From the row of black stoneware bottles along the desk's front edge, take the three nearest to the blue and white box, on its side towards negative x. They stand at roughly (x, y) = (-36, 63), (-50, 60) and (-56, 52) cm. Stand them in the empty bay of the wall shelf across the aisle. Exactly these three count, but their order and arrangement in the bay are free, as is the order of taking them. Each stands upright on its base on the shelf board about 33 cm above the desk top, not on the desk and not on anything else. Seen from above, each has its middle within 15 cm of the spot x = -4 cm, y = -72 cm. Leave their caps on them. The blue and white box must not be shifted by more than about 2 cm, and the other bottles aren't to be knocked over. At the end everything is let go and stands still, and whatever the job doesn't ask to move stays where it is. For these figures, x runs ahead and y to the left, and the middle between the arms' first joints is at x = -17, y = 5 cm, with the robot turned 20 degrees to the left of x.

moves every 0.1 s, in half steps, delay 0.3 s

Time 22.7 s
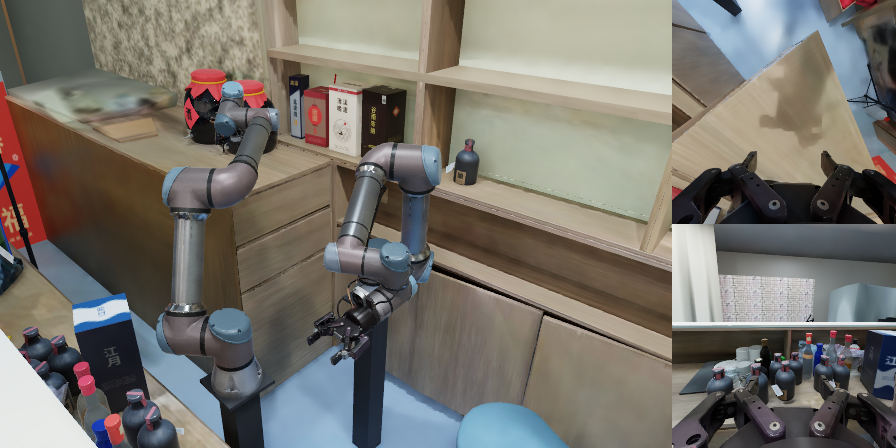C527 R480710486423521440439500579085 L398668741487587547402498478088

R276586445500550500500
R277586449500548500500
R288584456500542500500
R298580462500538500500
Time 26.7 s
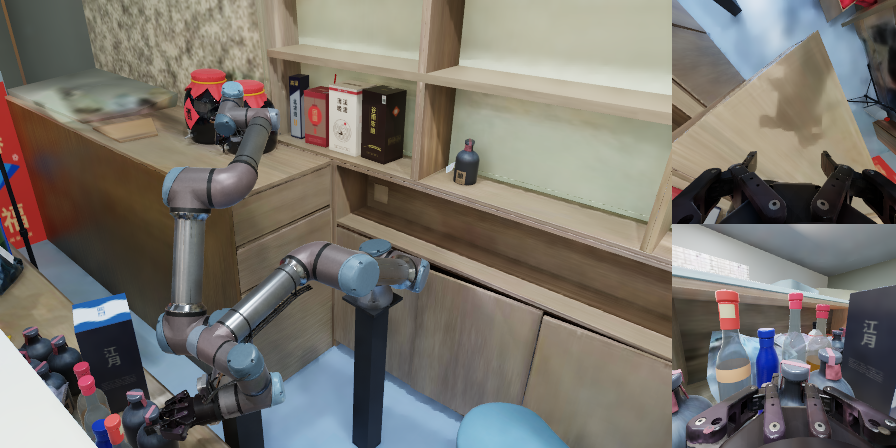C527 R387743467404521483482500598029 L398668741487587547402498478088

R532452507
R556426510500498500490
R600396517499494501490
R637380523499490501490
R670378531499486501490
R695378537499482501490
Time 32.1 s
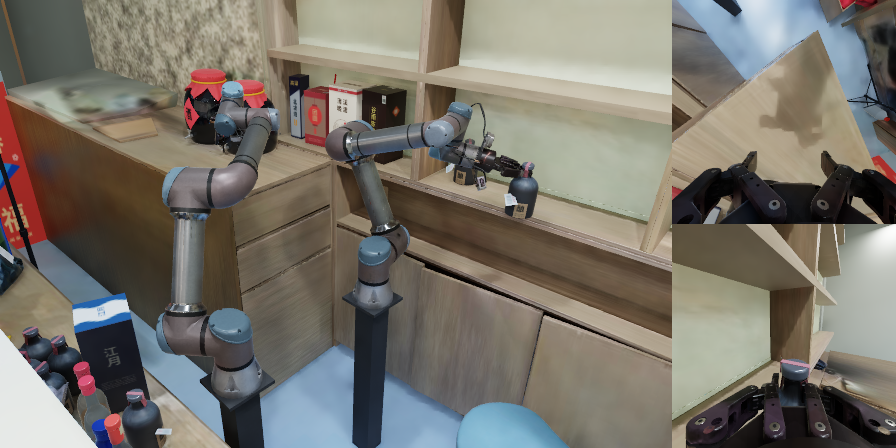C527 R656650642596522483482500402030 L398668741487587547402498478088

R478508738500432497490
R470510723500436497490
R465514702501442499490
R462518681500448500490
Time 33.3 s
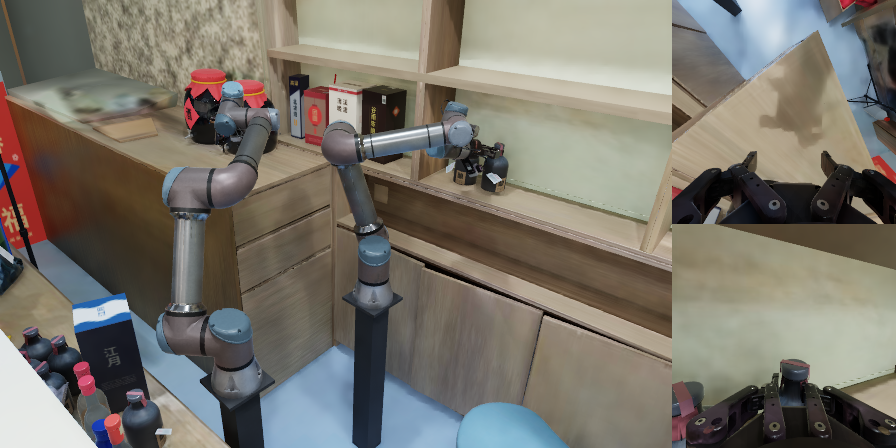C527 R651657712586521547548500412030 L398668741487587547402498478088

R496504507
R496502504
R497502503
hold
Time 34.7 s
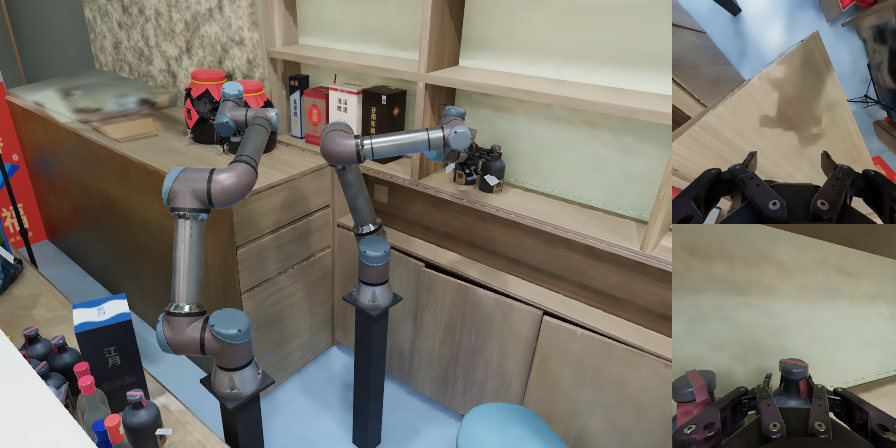C527 R649659713585521548549500413057 L398668741487587547402498478088

R472478376500534500508
R498478346500544500507
R526482314500554500509
R543484292499562499508
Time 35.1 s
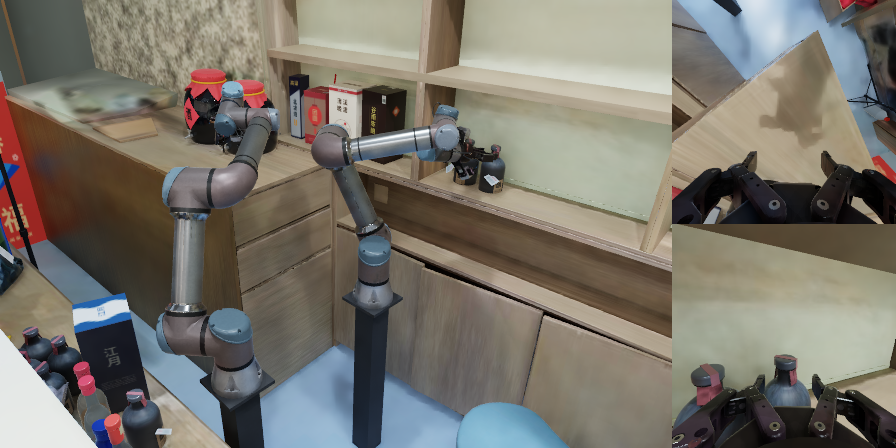C527 R643657706587521545545500411070 L398668741487587547402498478088

R548488275500566500508
R549490265500568500507
R538492258500570500507
R528496255500570500505
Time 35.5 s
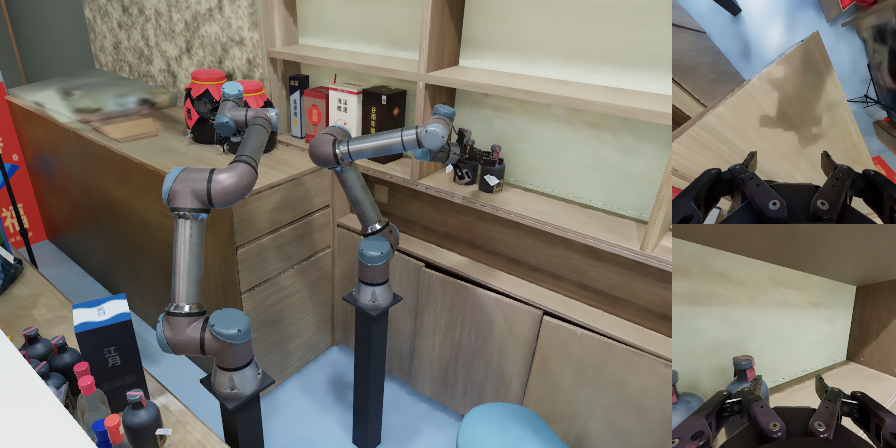C527 R646655681595521522523500403079 L398668741487587547402498478088

R511502253500570500500
R496506252499570499500
R476512253499568499500
R460516256499568499500
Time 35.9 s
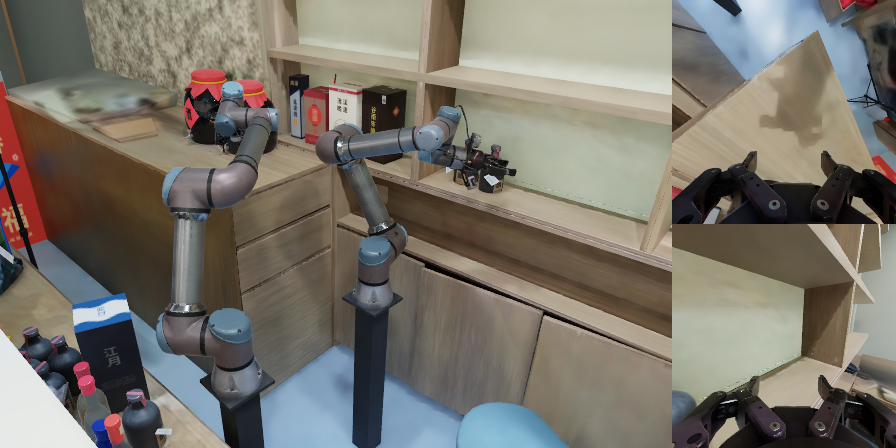C527 R651655652598521494494500400085 L398668741487587547402498478088

R444522260500568500500
R430524263500568500500
R413526270500568500500
R402530273500566500500
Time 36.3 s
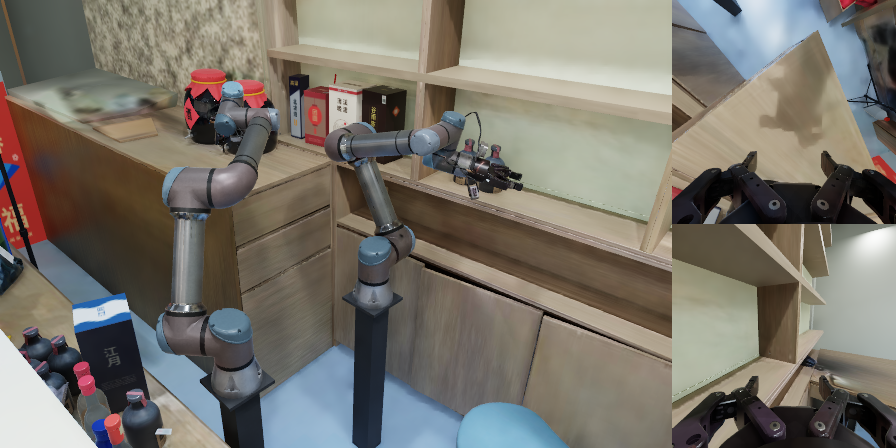C527 R649656626593521470469500405085 L398668741487587547402498478088

R387532281500566500500
R377534286500566500500
R365538297500566500500
R357540303500566500500
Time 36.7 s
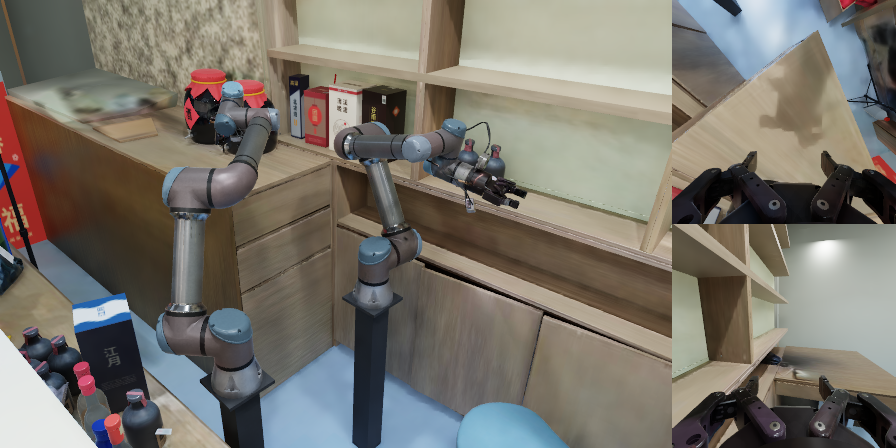C527 R640659598581521445444500417085 L398668741487587547402498478088

R345544311500566500500
R338546318499566499500
R327548327499566499500
R320550335499566499500
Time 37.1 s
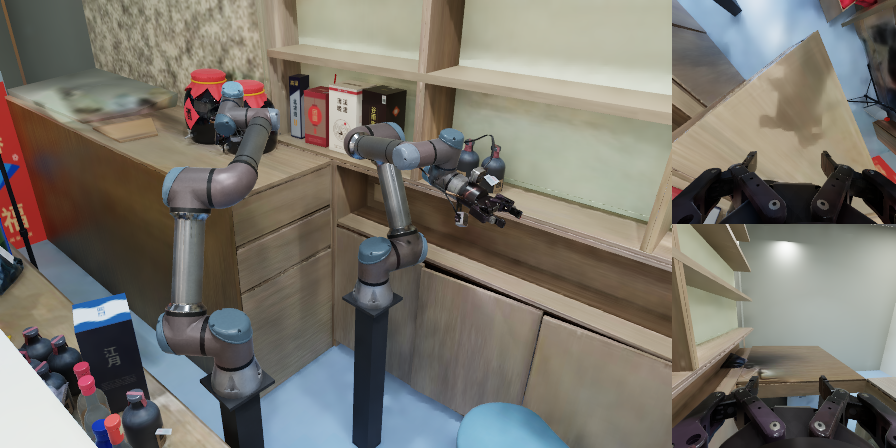C527 R625663572563521425423500436085 L398668741487587547402498478088

R313552346500566500500
R306554354500566500500
R300556364500566500500
R296558372500566500500
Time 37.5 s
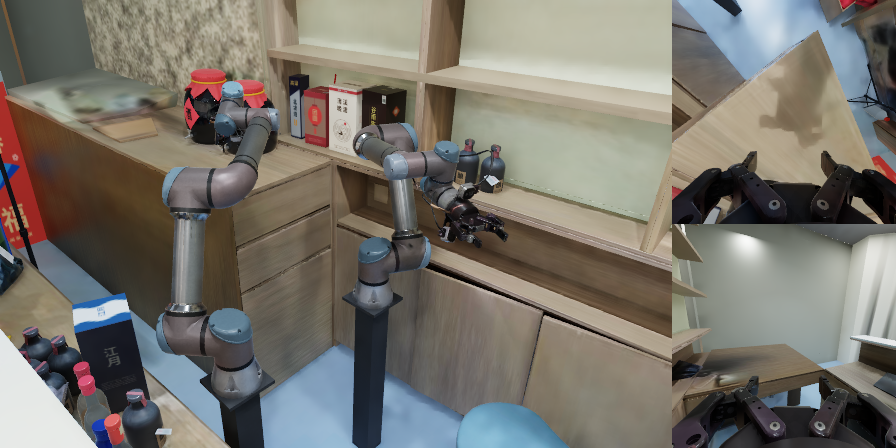C527 R605669551540521411409500459085 L398668741487587547402498478088

R291560383500564500500
R287562390500564500500
R285564399500564500500
R282566405500564500500
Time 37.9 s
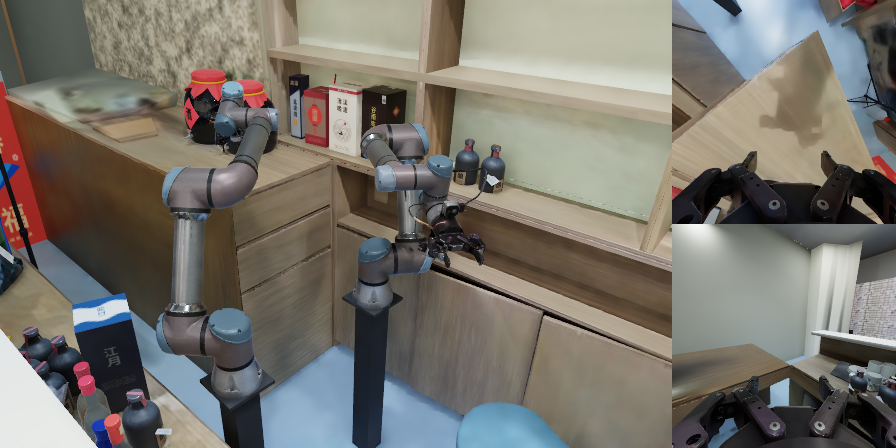C527 R581676534514521403401500486085 L398668741487587547402498478088

R278568412500564500500
R276568418499562499500
R275570425499562499500
R272570431499562499500
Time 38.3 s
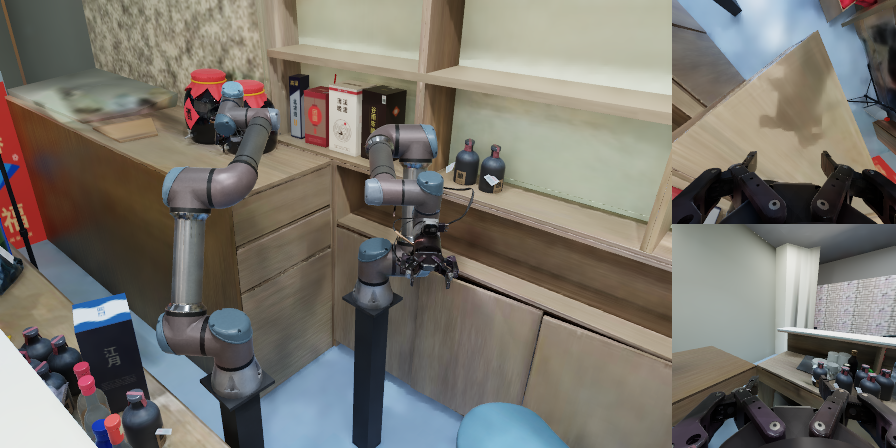C527 R555683520488521403401500512085 L398668741487587547402498478088

R273572437500562500500
R271570441500562500500
R272572444500560500500
R272572447500560500500
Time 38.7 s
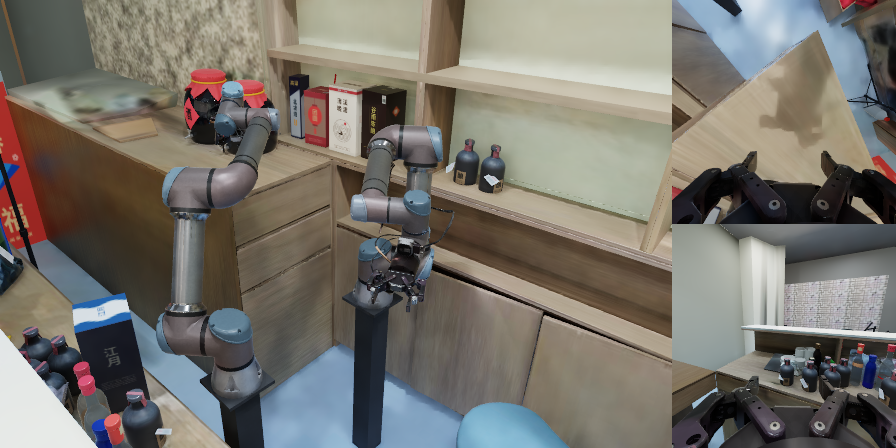C527 R528692511463521409407500538085 L398668741487587547402498478088

R271574451499558501500
R271574454499558501500
R271574457499556501500
R270576458500556500500
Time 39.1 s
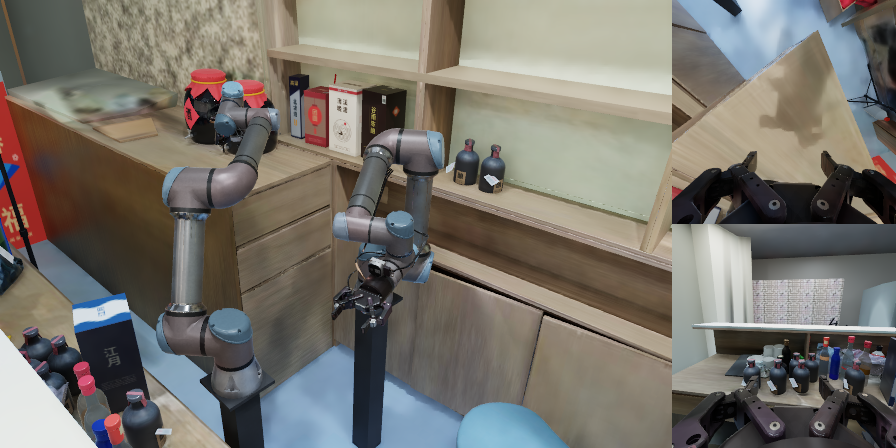C527 R497702503439521424422500562085 L398668741487587547402498478088

R271576459499554499500
R271578462499552499500
R270578464500550500500
R271580465499548501500
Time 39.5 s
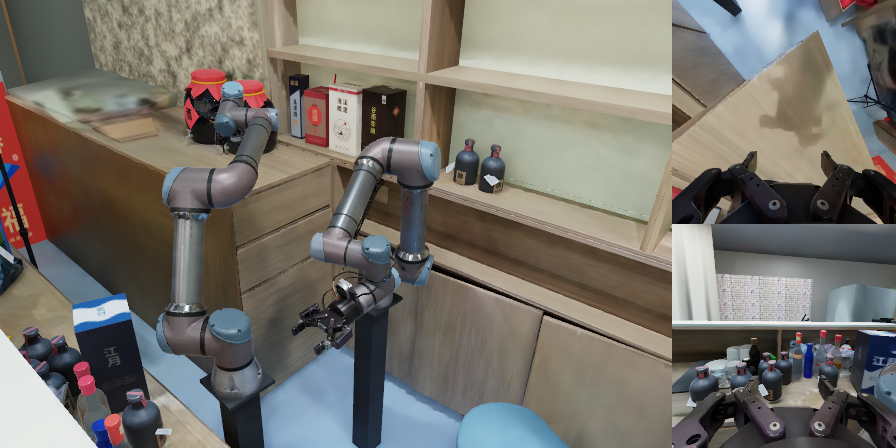C527 R473710498425521438436499577085 L398668741487587547402498478088

R271580468499546501500
R273580469499544501500
R286576473500540500500
R296574476500536500500
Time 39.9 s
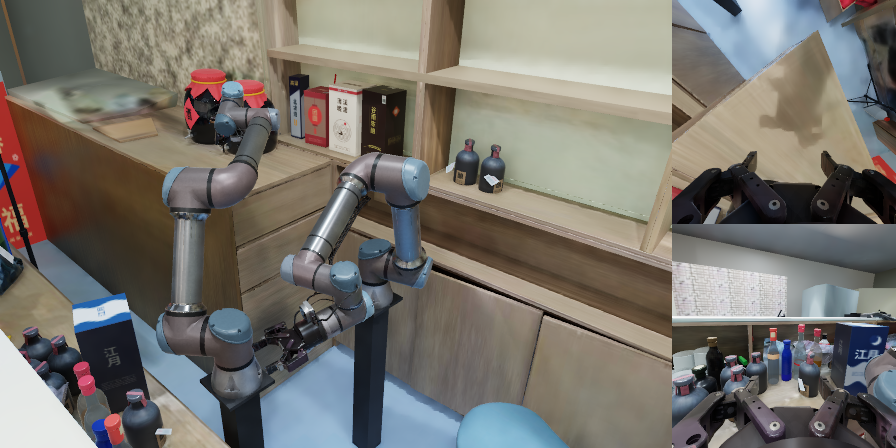C527 R442721493412521457456500590085 L398668741487587547402498478088

R320568479500528500500
R339560482500524500500
R366552485500516500500
R387542488500512500500
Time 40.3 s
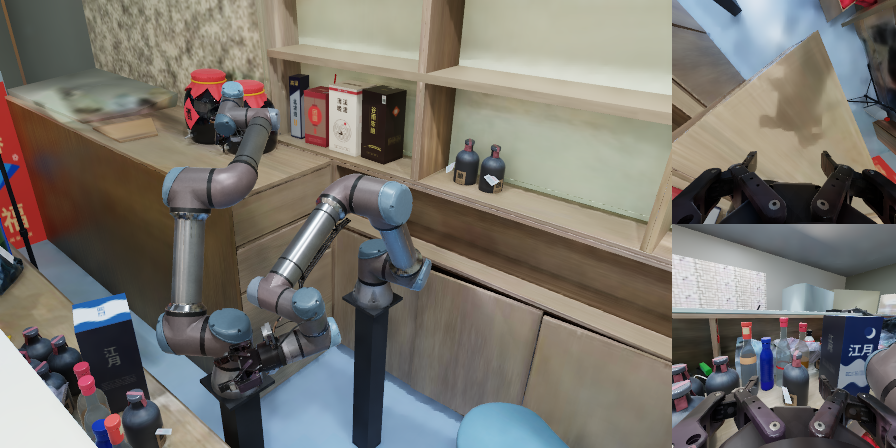C527 R419729489407521470470500595085 L398668741487587547402498478088

R416532492500508500500
R439524494
R461514495
R477508496
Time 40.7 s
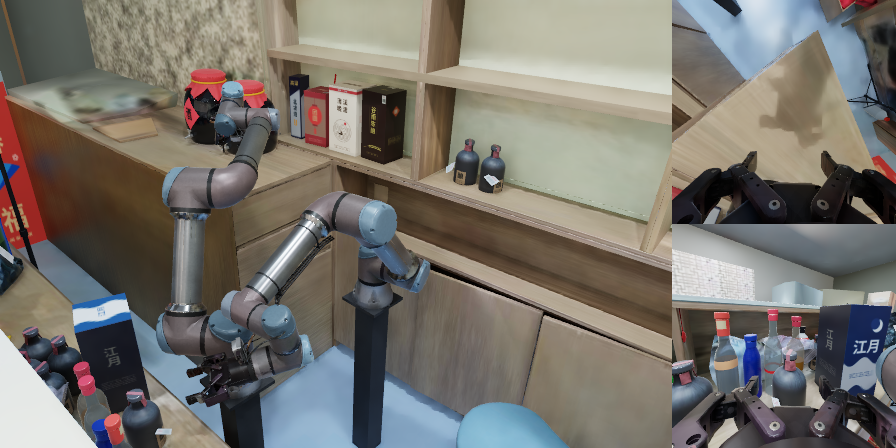C527 R400736488405521479478499598085 L398668741487587547402498478088

R490504496
R496500496
hold
hold
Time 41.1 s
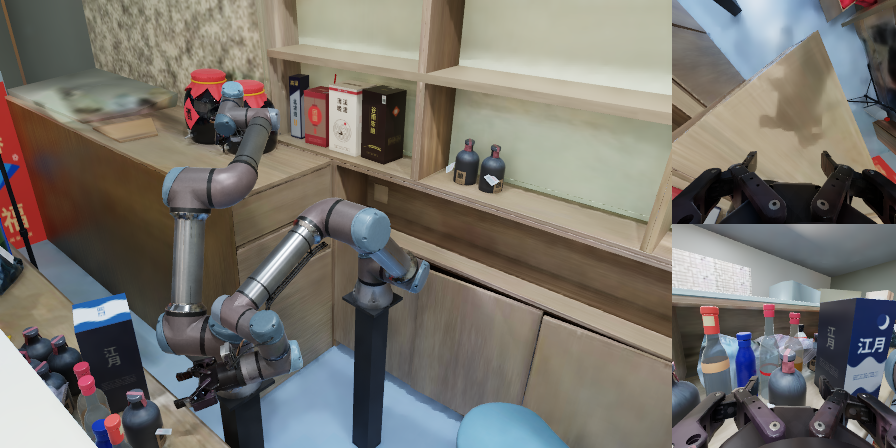C527 R396738487404521480479499598085 L398668741487587547402498478088

hold
hold
hold
R493502499500500500493
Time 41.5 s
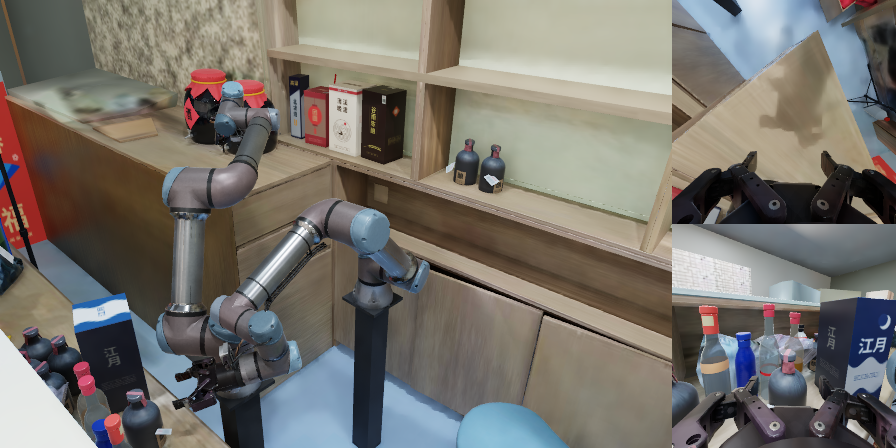C527 R396738487404521480479499598085 L398668741487587547402498478088

R483504498500500500493
R460508494500500500487
R436512491500500500486
R416516486500500500485
R401520484500500500487
R400520483500500500486
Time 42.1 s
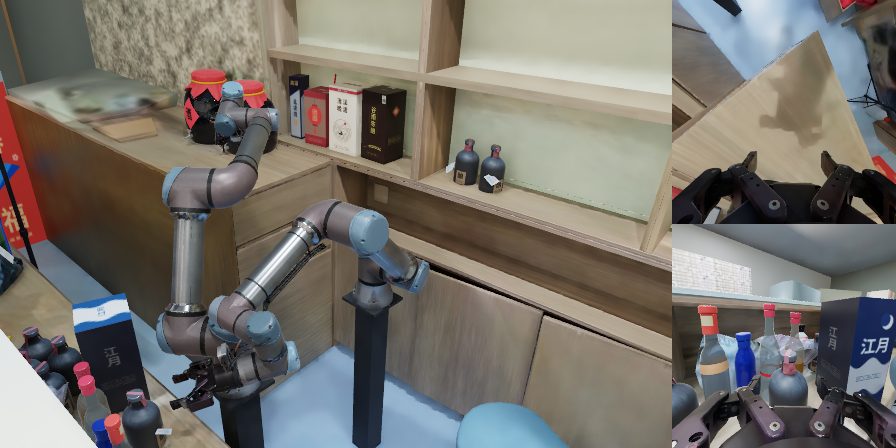C527 R394738486404521480479500598079 L398668741487587547402498478088

R404520484500500500489
R418518486500500500490
R430516488500502500492
R446512492500502500494
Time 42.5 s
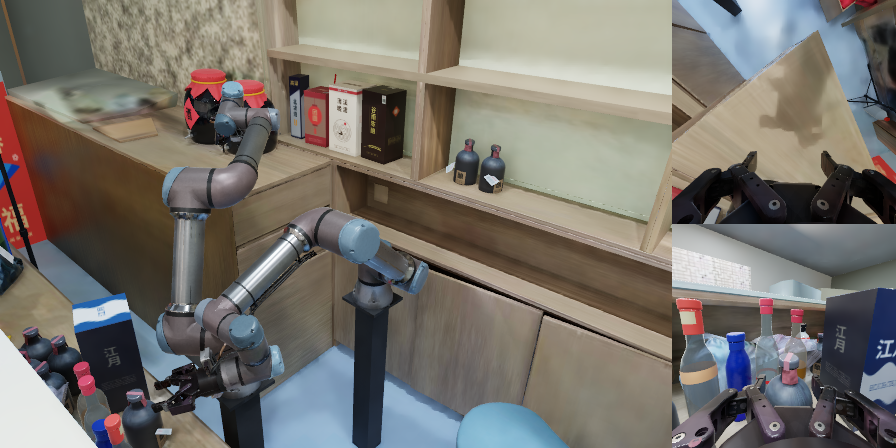C527 R383740484404521479479500598066 L398668741487587547402498478088

R460508494
R474506496500500500460
R484504499500500500460
R492502500500500500460
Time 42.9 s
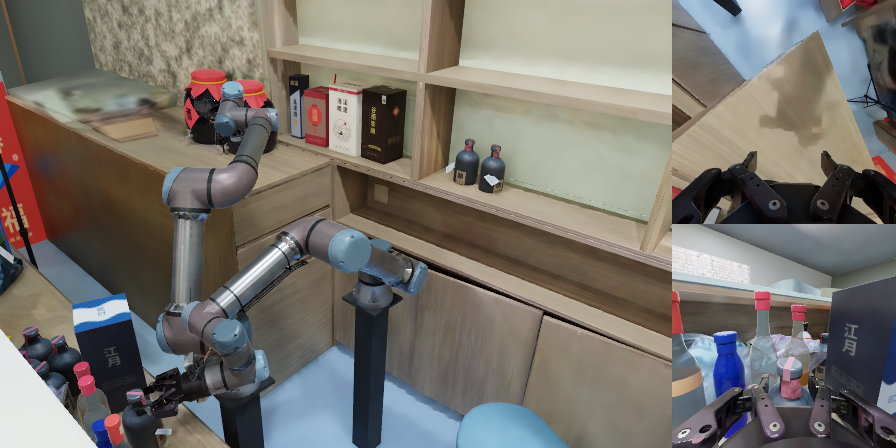C527 R374742483404521480479500598057 L398668741487587547402498478088

R494502500500500500460
R496502502500500500460
R499502501500500500469
R499502501500500500469
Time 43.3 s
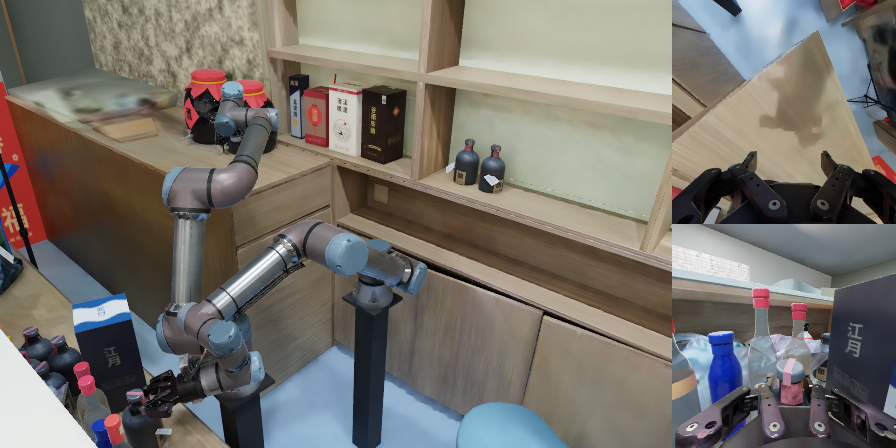C527 R372742482404521480479500598038 L398668741487587547402498478088

R499502501500500500470
R503490503
R506478502
R527454508
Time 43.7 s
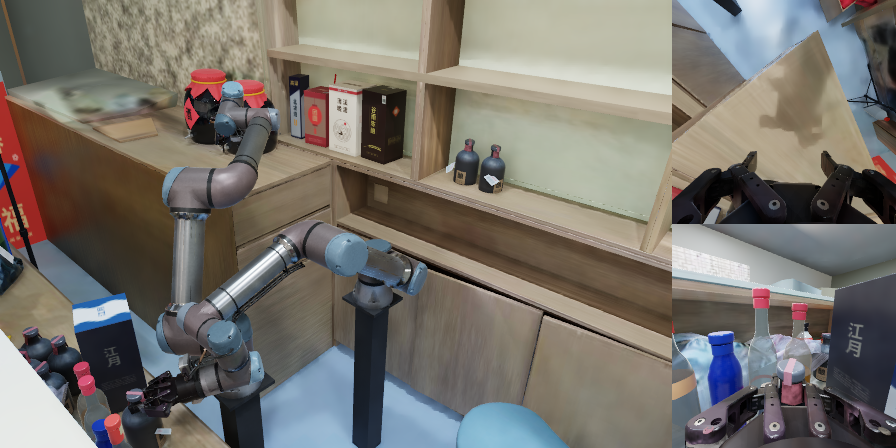C527 R372742482404521480479500598031 L398668741487587547402498478088

R550428513500498500490
R595400520499494501490
R632382524497492500490
R668380531497488500490
R692380534497484500490
R709386536499480501490
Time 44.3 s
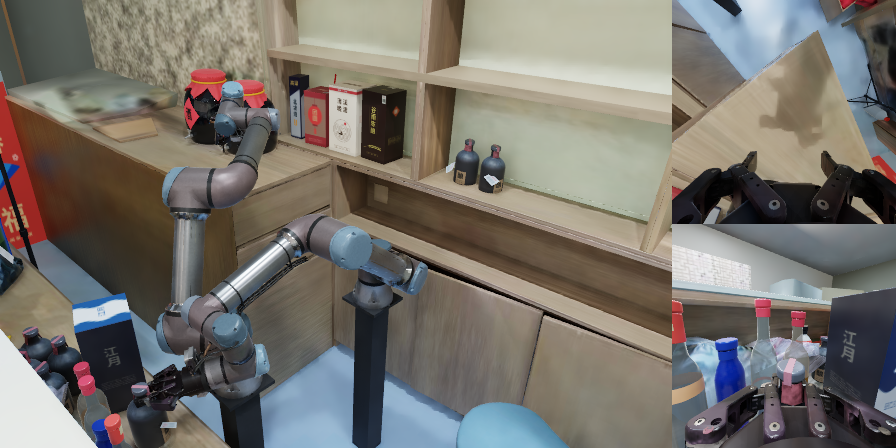C527 R377737483405522479478499598031 L398668741487587547402498478088

R719392540499476501490
R725398539499472501490
R729402538499468501490
R730406536499466501490
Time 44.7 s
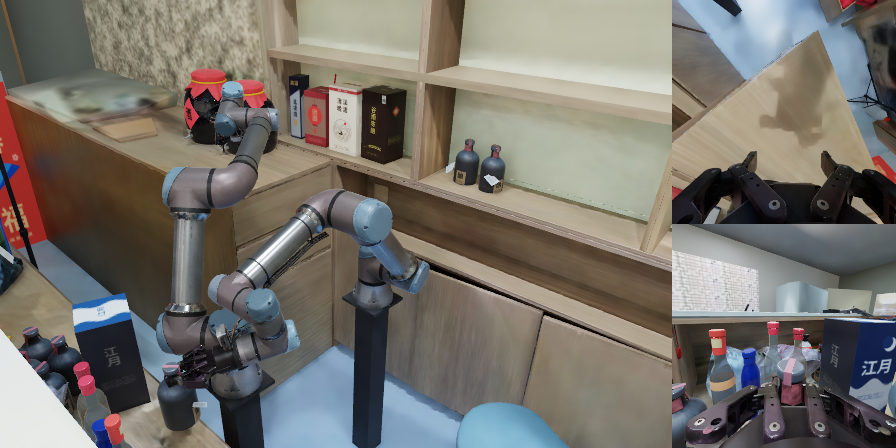C527 R402722488407522472471499596031 L398668741487587547402498478088

R730408536499462501490
R731412535499460501490
R733414536497458500490
R733414536497454500490
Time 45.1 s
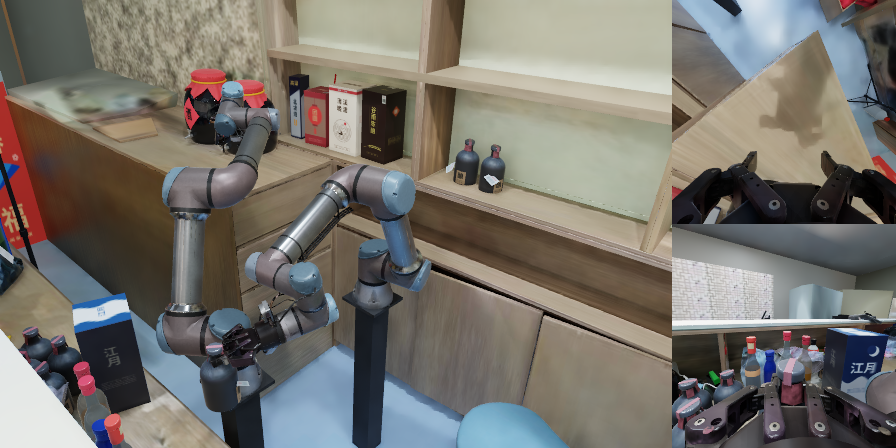C527 R426712491410522461460499592031 L398668741487587547402498478088

R734416537497454500490
R734418537499450501490
R736418539499450501490
R736420542499448501490
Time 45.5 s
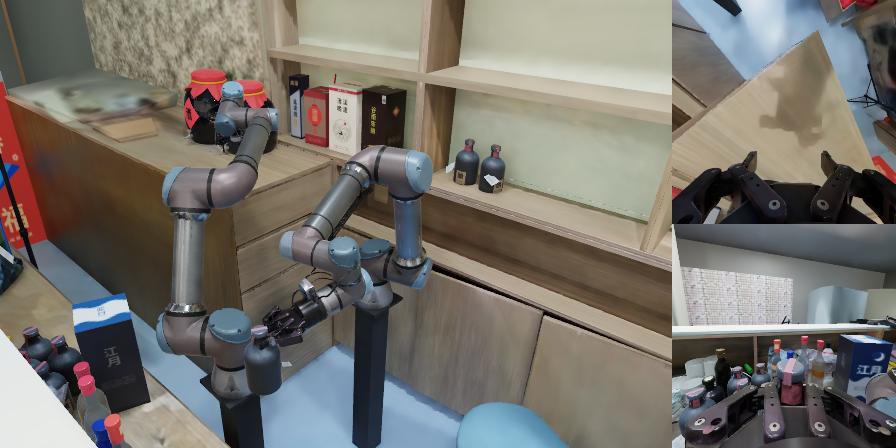C527 R453702495418522446445500583031 L398668741487587547402498478088

R735420543499446501490
R734422547500446500490
R734422550500444500490
R734424556500444500490
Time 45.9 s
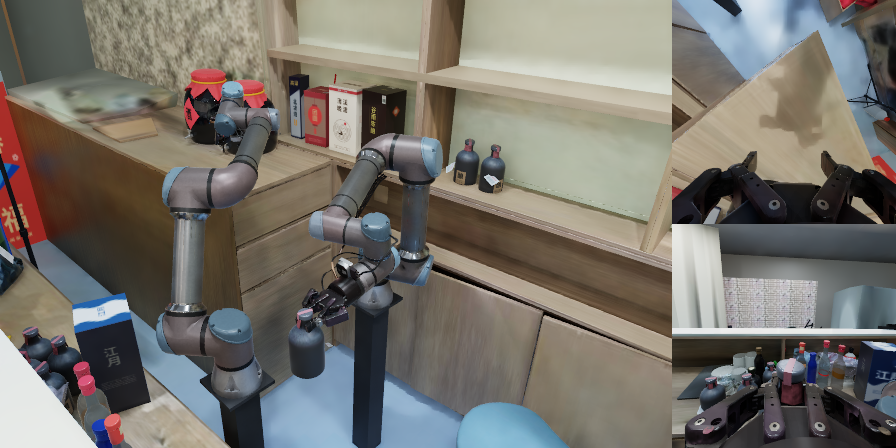C527 R481693499431521430429500570031 L398668741487587547402498478088

R734424559499442499490
R733426566497440500490
R732426570497440500490
R730428576497438500490
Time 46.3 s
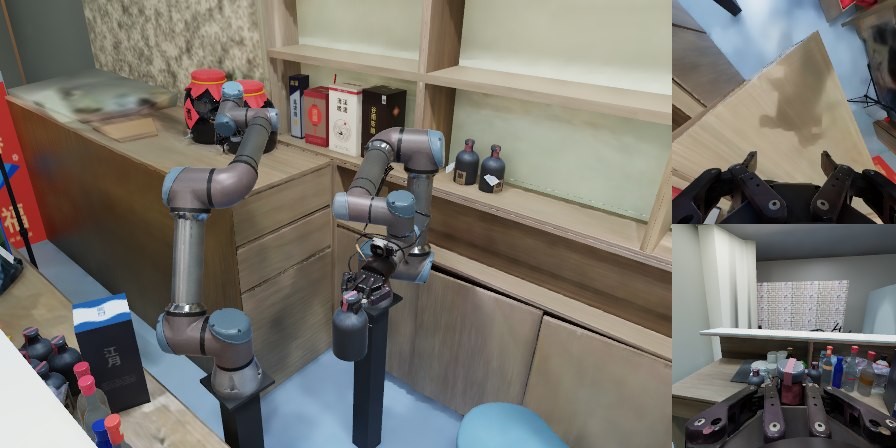C527 R509684505449522417415500552031 L398668741487587547402498478088

R729428583499438501490
R726430592500438500490
R722432599500438500490
R719430609499438499490
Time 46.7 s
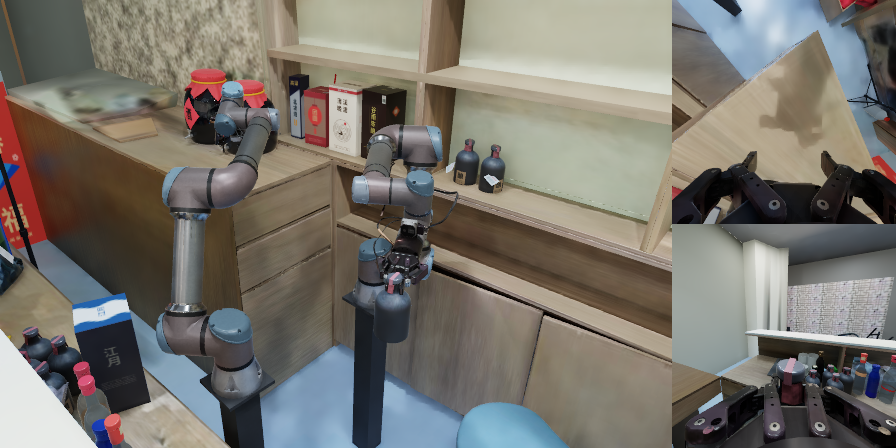C527 R541675513475521406403500526031 L398668741487587547402498478088

R715432616499436499490
R710434625497436500490
R706436633497436500490
R701438641497434500490
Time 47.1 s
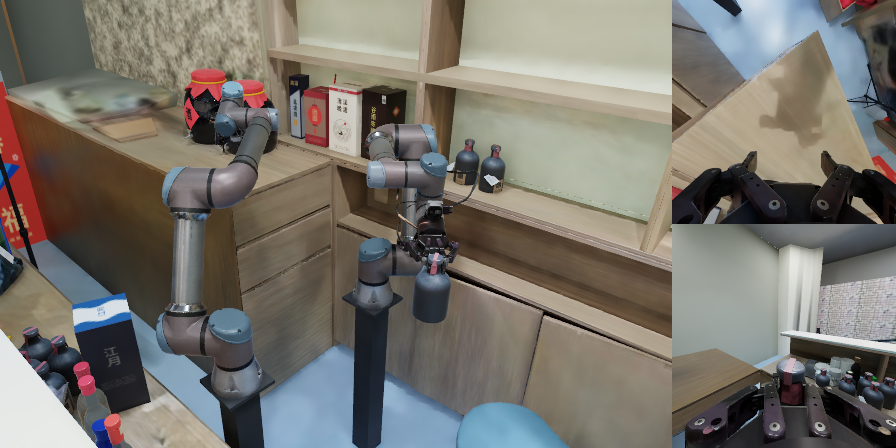C527 R564668523497522402400500504031 L398668741487587547402498478088

R696440650499434499490
R689444660499434499490
R683448668499434499490
R676452678499434499490
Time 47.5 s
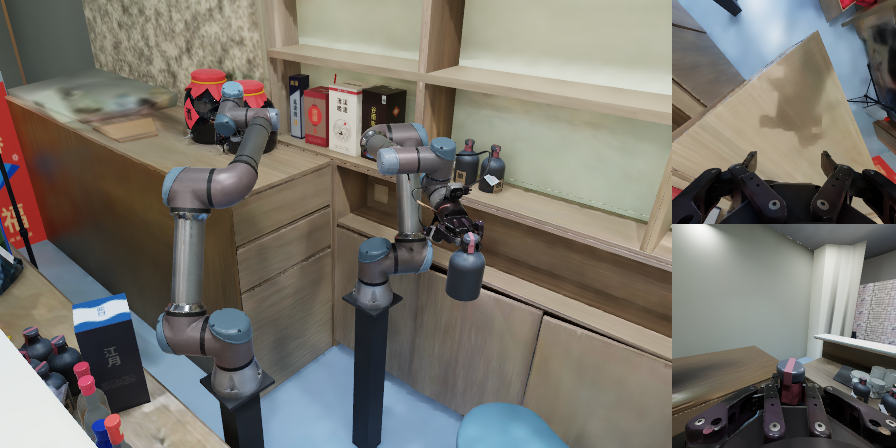C527 R589661538523522405403500477031 L398668741487587547402498478088

R669454683499434499490
R661458692497434500490
R653462698497436500490
R644466706497436500490
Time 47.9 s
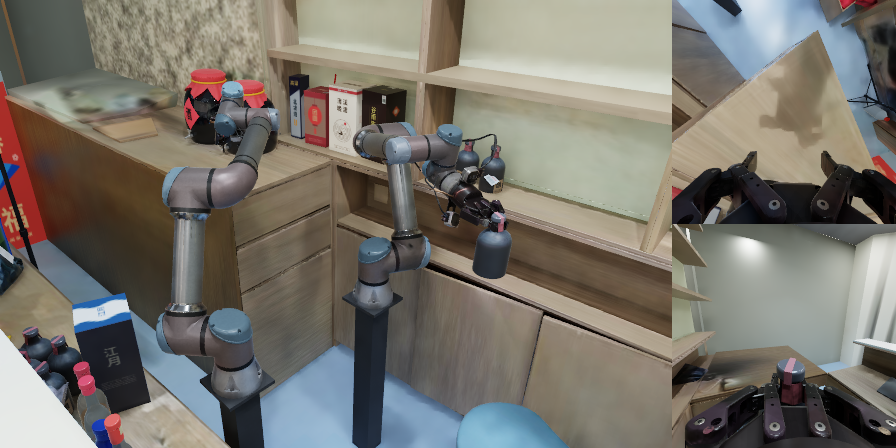C527 R615655560551521417414500448031 L398668741487587547402498478088

R635470712499436499490
R627474718500436500490
R621478723500434500490
R611482727500434500490
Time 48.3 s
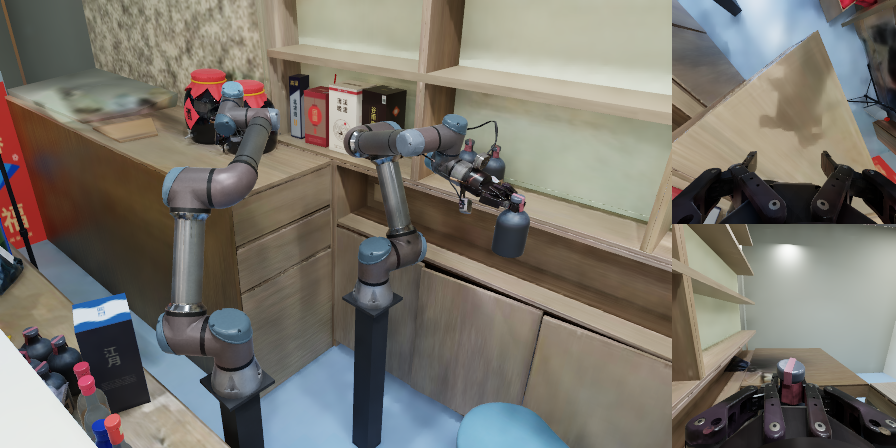C527 R631652580569521431429500430031 L398668741487587547402498478088

R603486731499434499490
R594490734499434499490
R589492737499434499490
R583496740499432499490
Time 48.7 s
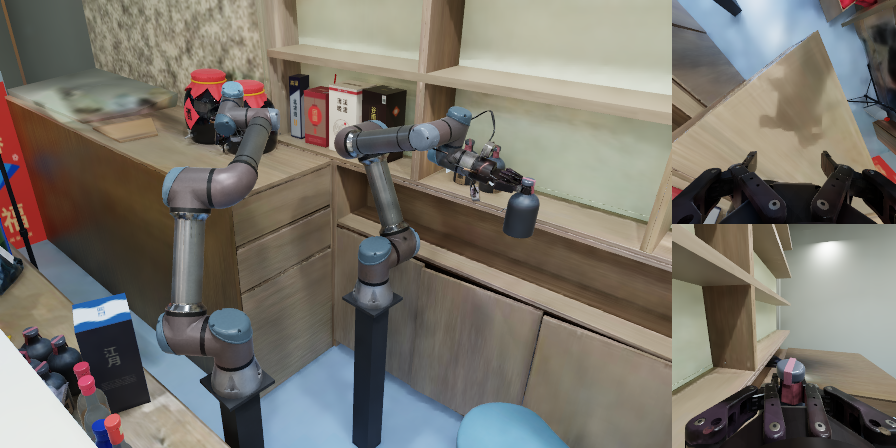C527 R646650606585522452451500413031 L398668741487587547402498478088

R578498741499432499490
R570500740500430497490
R565502737500428497490
R556506726501430499490
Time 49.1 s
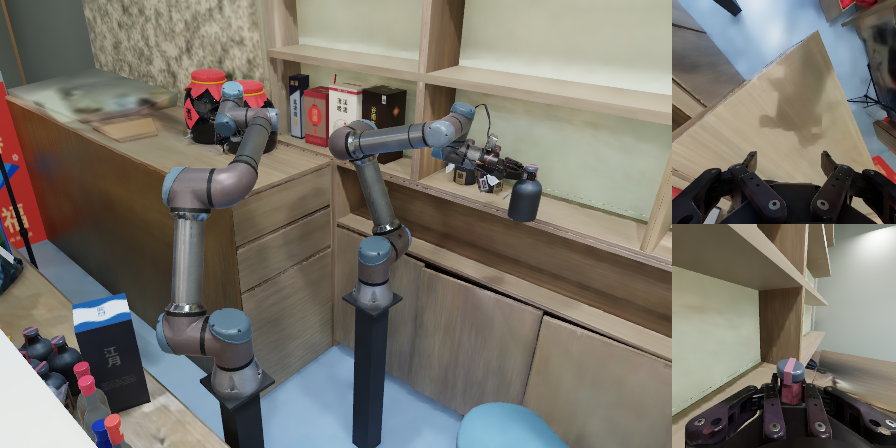C527 R658649634595522477476500403031 L398668741487587547402498478088

R548508714500432500490
R537514693500438500490
R529518675499442499490
R519524650500452497490
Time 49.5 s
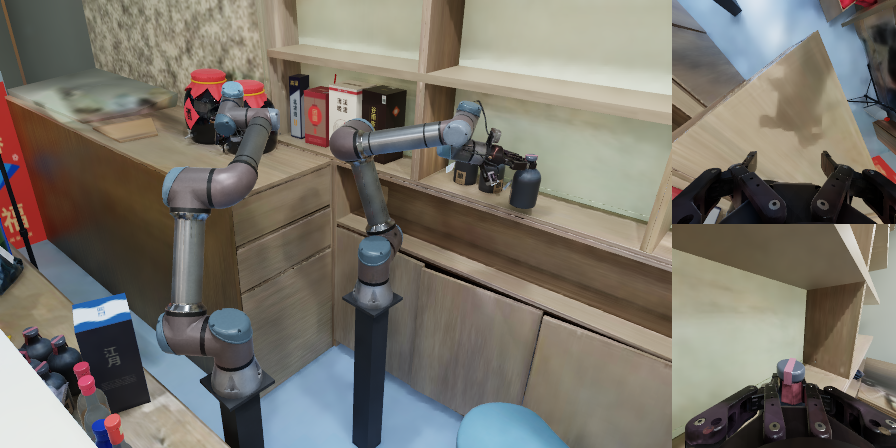C527 R666650662598521505505500400031 L398668741487587547402498478088

R512528631500458497490
R503534602500470497490
R499538579500478500490
R496536553500486500490
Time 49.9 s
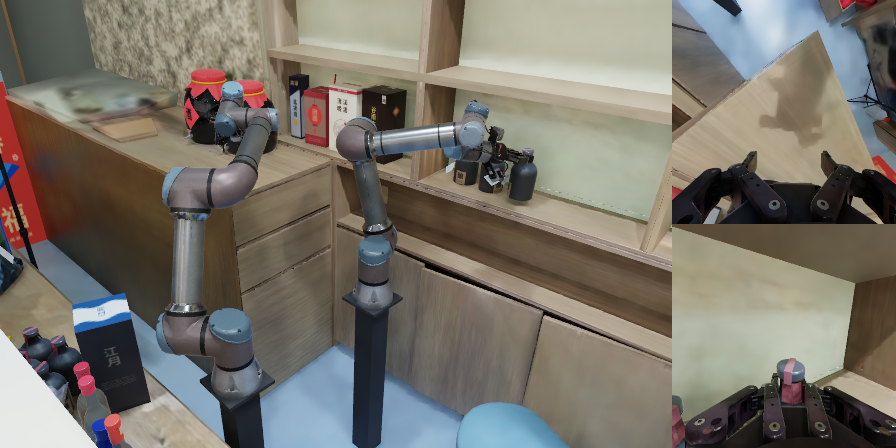C527 R670653684593522529529500404031 L398668741487587547402498478088

R498532533500492500490
R497520519
R499512510
R498504506
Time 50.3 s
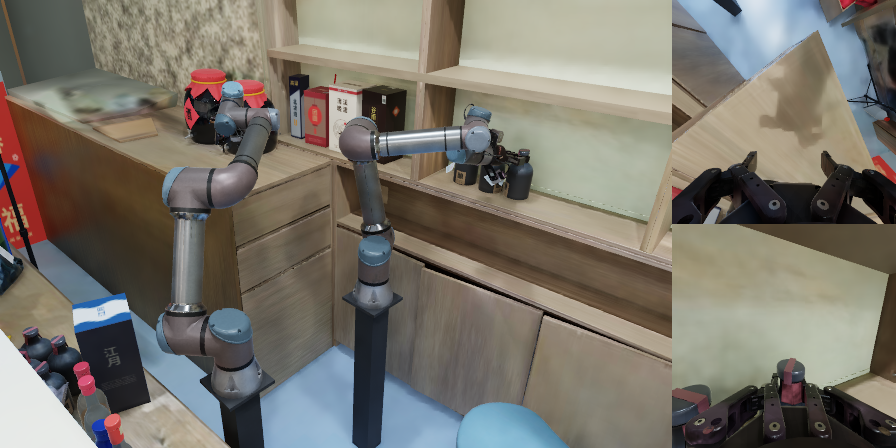C527 R671658695590521539540500408031 L398668741487587547402498478088

R497504503
R497504503
R497504503
R499504501
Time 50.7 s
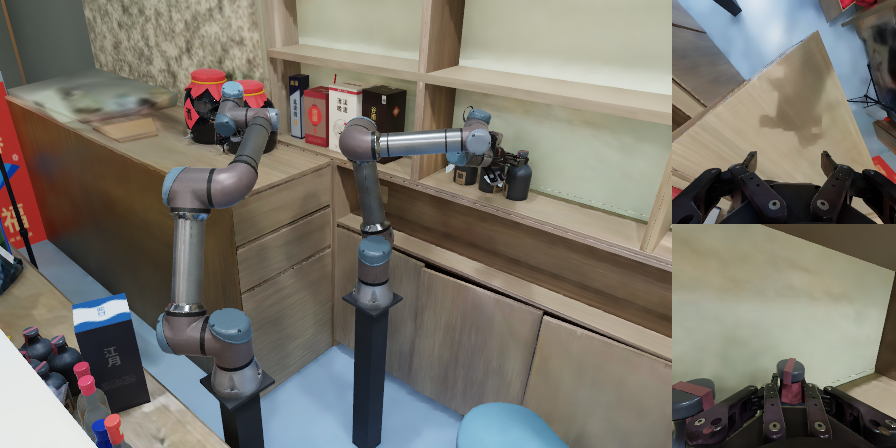C527 R671659696589521539540500409030 L398668741487587547402498478088

R497504500
R497504500
R497504500
R497504500500500500538
R497504500500500500538
R490502496500500500538
R480498493500500500538
R455490481499496501533
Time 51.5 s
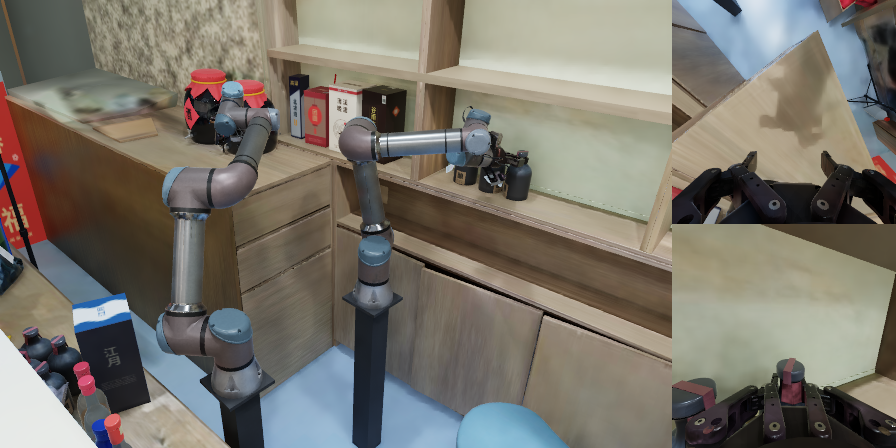C527 R670659696589521540541500409030 L398668741487587547402498478088

R433480473499494504517
R406470462496490507500
R387464453496486510500
R380460452495484512500
